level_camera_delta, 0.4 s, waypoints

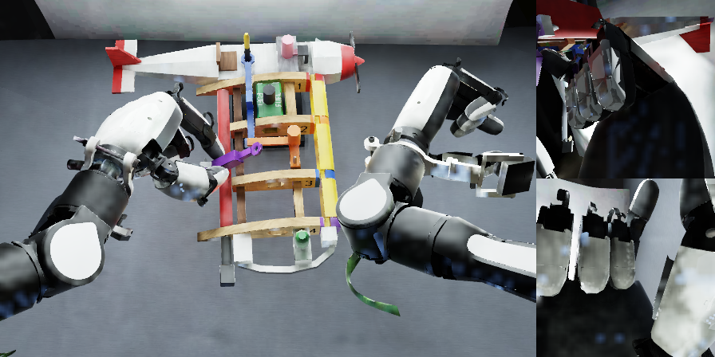R 279 634 358, 66 74 7, -7 15 -99, 22, tips 38 96 69, 40 50 74, 25 72 4, 40 72 -9, 54 69 -26. L -56 621 320, 95 27 12, -12 1 99, 11, tips 31 -87 66, 31 -51 66, 17 -69 6, 31 -69 -8, 46 -70 -20. Camera 745, 0 90 44, 100 0 0

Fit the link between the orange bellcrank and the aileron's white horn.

R500500500500500500506t500499500i500501500 L504498498499501507489t500500500
